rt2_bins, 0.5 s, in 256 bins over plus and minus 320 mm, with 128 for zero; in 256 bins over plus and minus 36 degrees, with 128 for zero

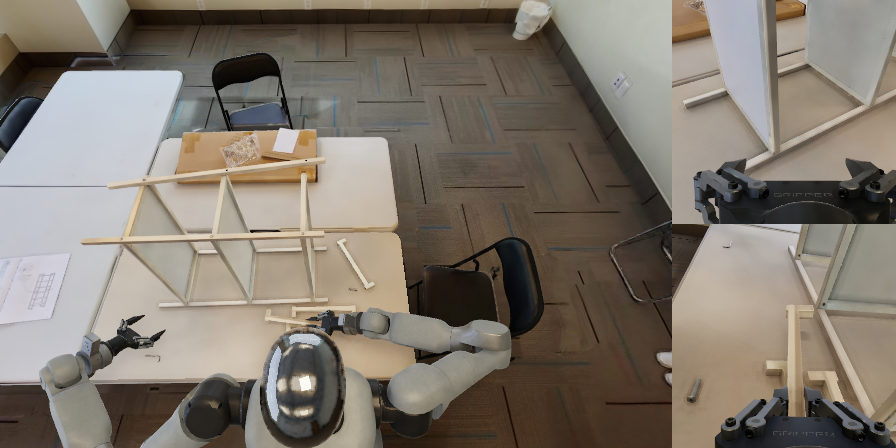R 323 50 60, 21 80 -56, 98 -14 17, 16. L 298 576 150, 69 -42 -59, -51 -86 2, 102. Camera -97 -46 1387, 55 -1 -84, -1 -100 1

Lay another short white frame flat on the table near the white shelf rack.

0 139 181 126 126 124 150 255 128 128 128 128 128 128 0
